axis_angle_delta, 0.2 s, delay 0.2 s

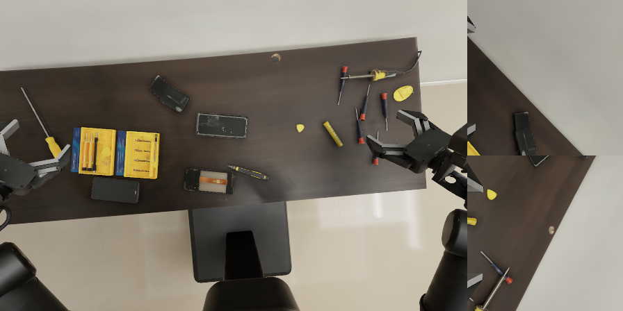R 327 -355 202, 64 40 -65, 57 -82 5, 83. L 369 388 256, 77 -28 -57, -56 -73 -39, 89. Camera 297 4 714, -1 -1 -100, -9 -100 1

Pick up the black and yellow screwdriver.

right position: -3.1 7.5 -3.5; rotation: -0.24 0.35 0.91 12.8; gripper: 6.4
left position: -0.1 -3.5 1.2; rotation: 0.83 -0.24 -0.50 22.4; gripper: 7.3
